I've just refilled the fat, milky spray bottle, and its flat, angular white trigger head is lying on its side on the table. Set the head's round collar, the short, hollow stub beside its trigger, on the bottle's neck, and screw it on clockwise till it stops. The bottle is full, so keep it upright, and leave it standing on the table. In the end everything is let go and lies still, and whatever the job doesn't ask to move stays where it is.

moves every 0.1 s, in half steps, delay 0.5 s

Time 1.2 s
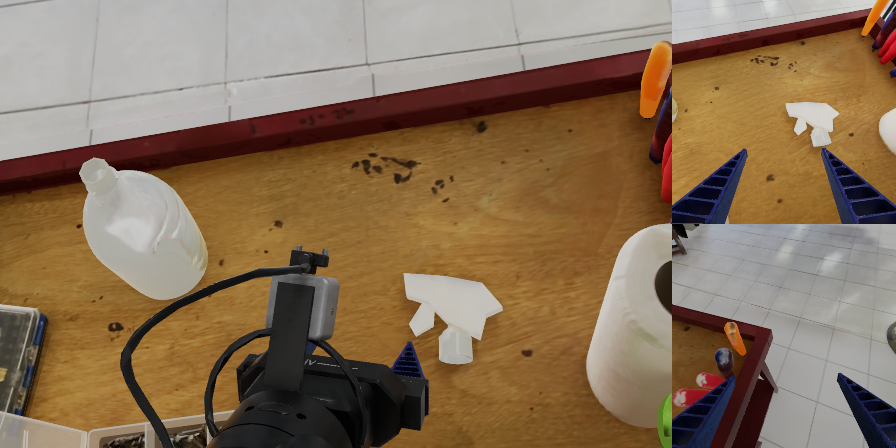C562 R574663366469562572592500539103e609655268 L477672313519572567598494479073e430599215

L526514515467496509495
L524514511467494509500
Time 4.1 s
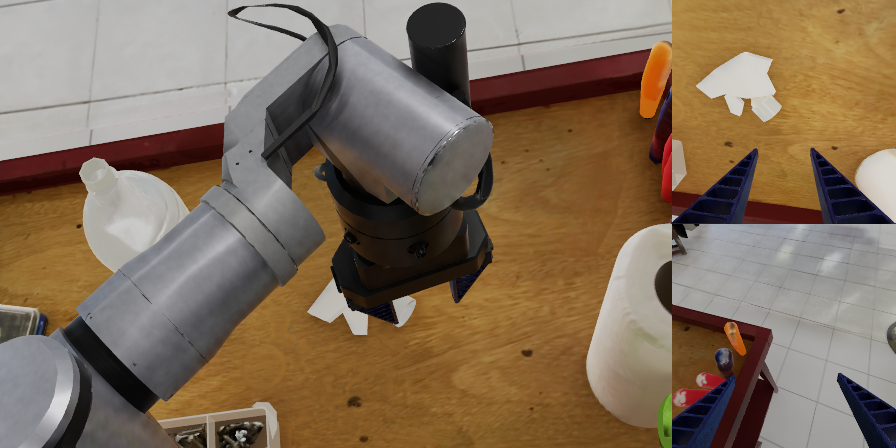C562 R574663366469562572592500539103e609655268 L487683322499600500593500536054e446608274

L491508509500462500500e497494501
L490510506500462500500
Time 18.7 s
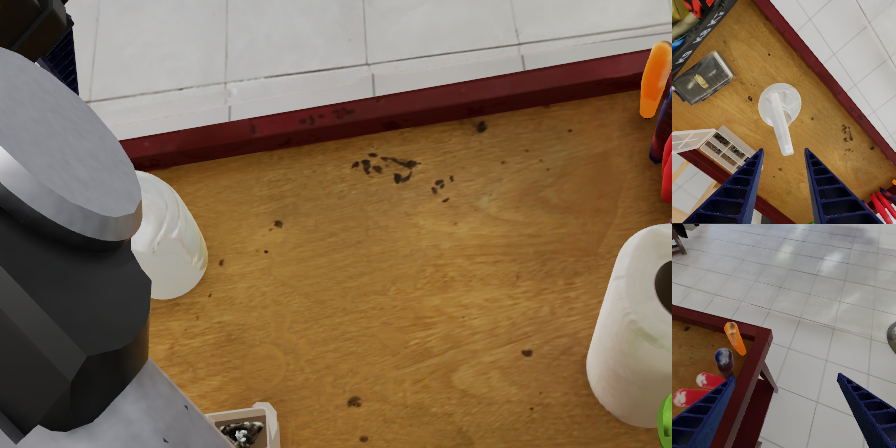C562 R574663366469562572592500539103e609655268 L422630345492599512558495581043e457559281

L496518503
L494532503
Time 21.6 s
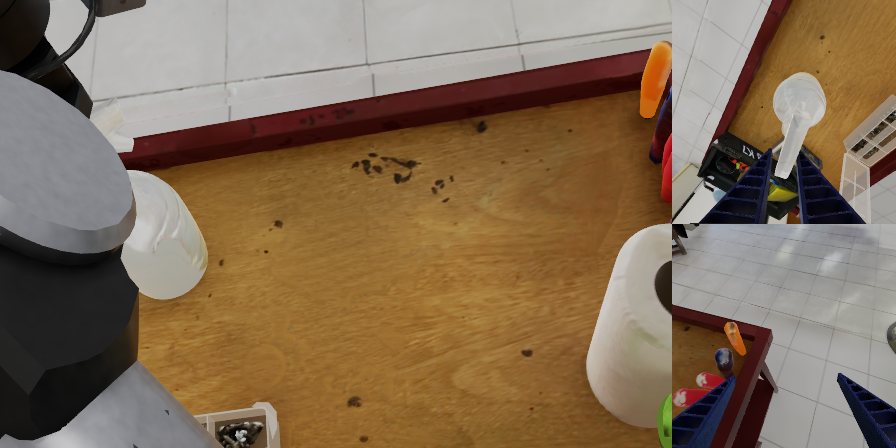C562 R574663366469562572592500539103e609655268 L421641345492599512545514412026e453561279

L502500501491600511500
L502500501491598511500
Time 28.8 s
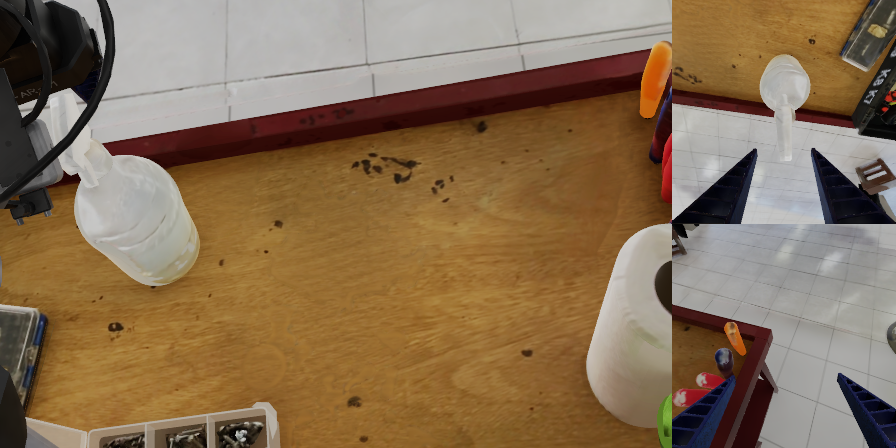C562 R574663366469562572592500539103e609655268 L420632346490598518405496469056e446556268

L505494498
hold
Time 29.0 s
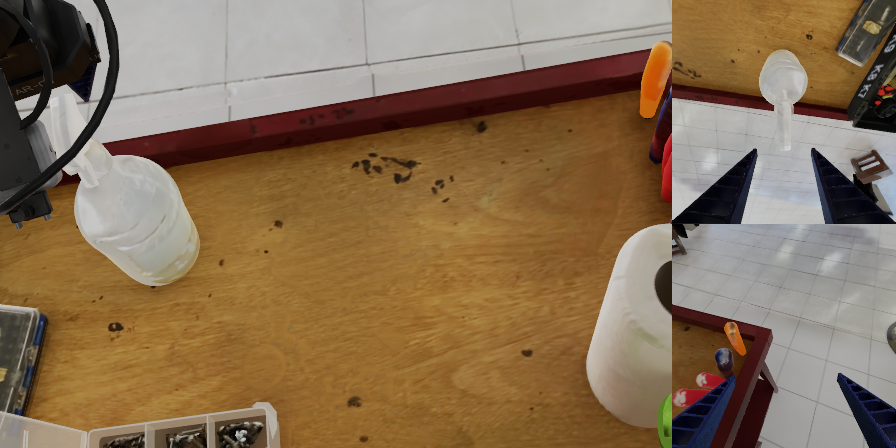C562 R574663366469562572592500539103e609655268 L421629345488597521405495469056e445553264

hold
hold
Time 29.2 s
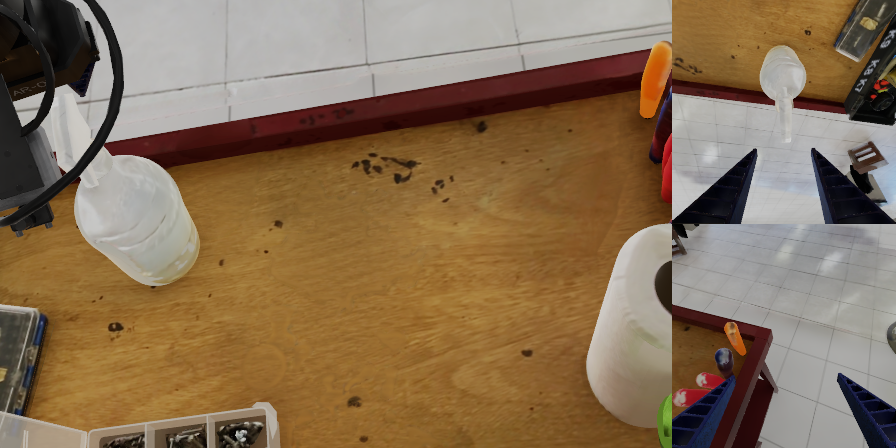C562 R574663366469562572592500539103e609655268 L422625343485595526405494469056e444551259

hold
hold
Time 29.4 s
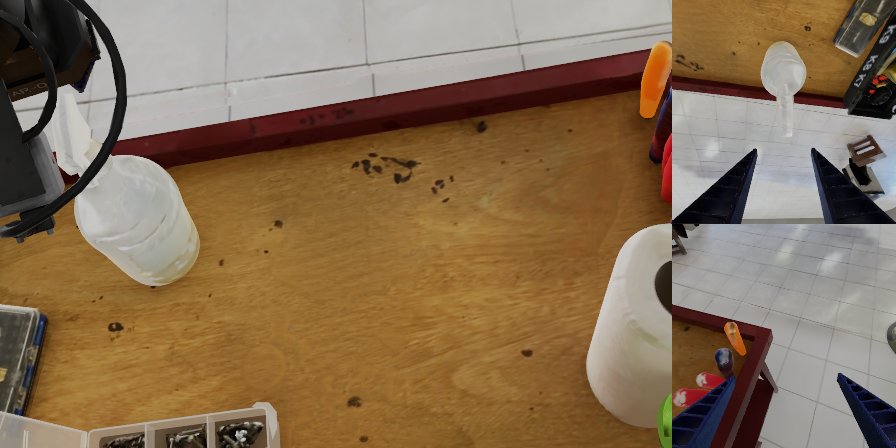C562 R574663366469562572592500539103e609655268 L423624343485595527405494470056e444550257

hold
hold
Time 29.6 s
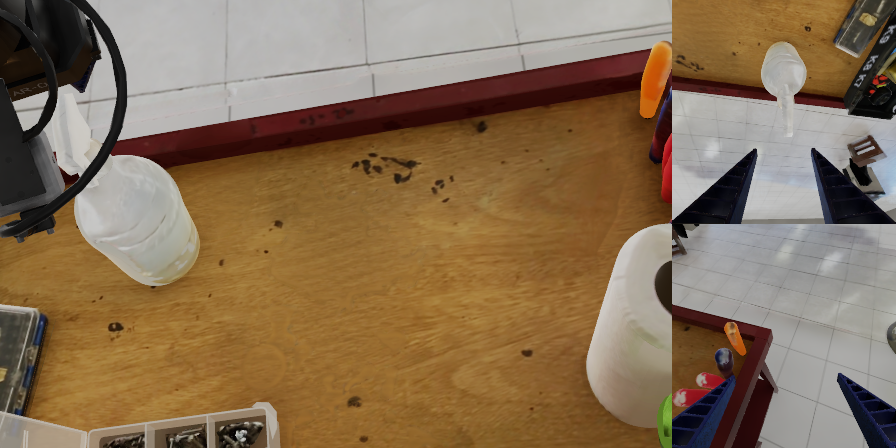C562 R574663366469562572592500539103e609655268 L423624343485595527405494470056e444550257

hold
hold
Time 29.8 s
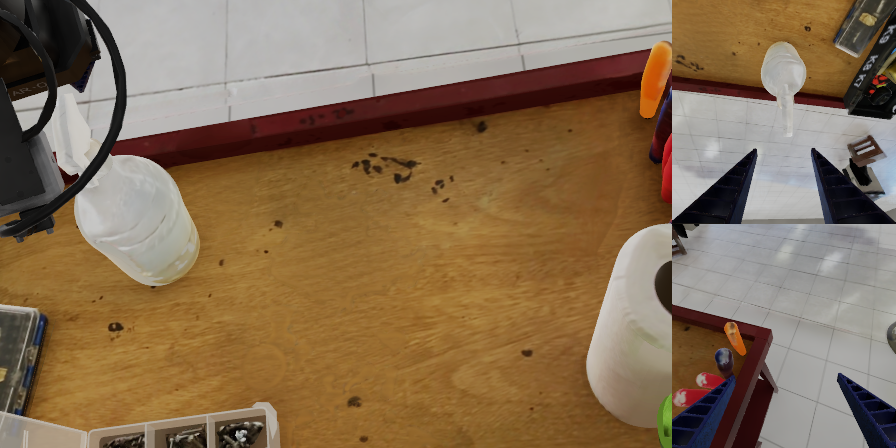C562 R574663366469562572592500539103e609655268 L423624343485595527405494470056e444550257

hold
hold
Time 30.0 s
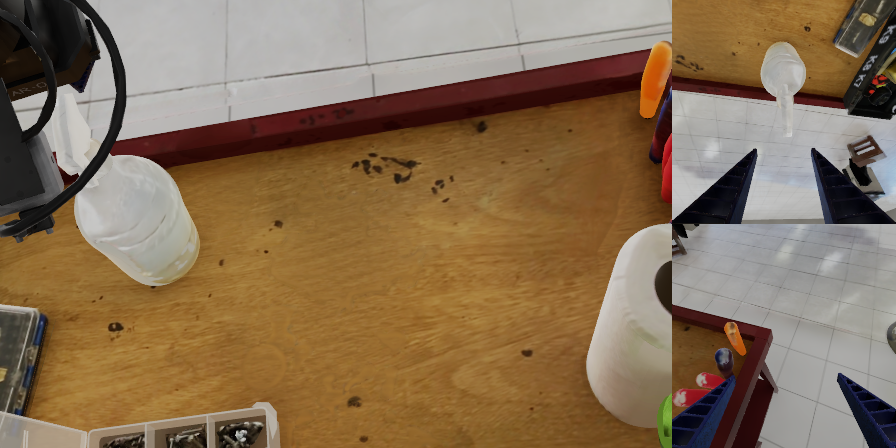C562 R574663366469562572592500539103e609655268 L423624343485595527405494470056e444550257

hold
hold
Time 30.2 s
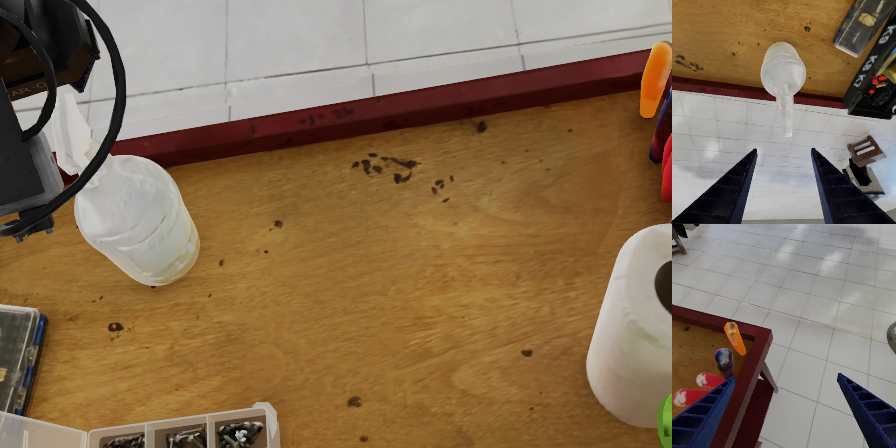C562 R574663366469562572592500539103e609655268 L423624343485595527405494470056e444550257

hold
hold
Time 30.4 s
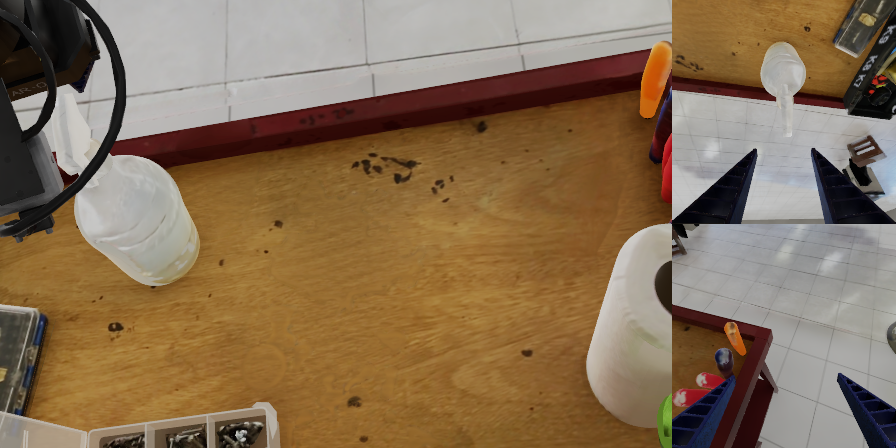C562 R574663366469562572592500539103e609655268 L423624343485595527405494470056e444550257

hold
hold
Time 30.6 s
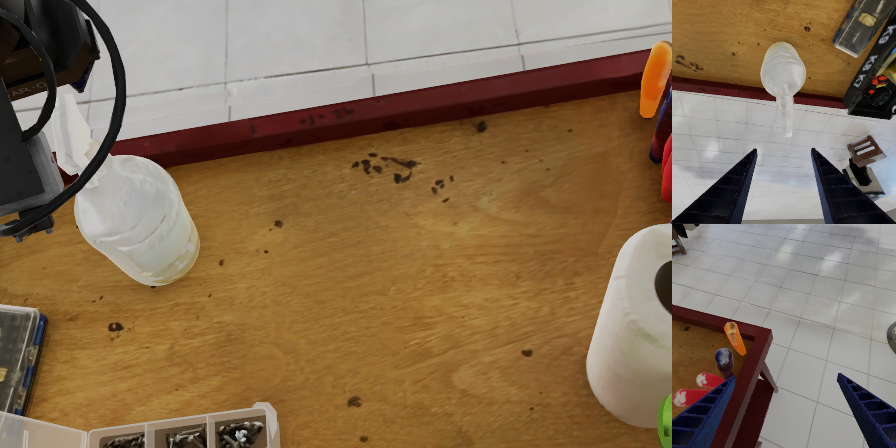C562 R574663366469562572592500539103e609655268 L423624343485595527405494470056e444550257

done
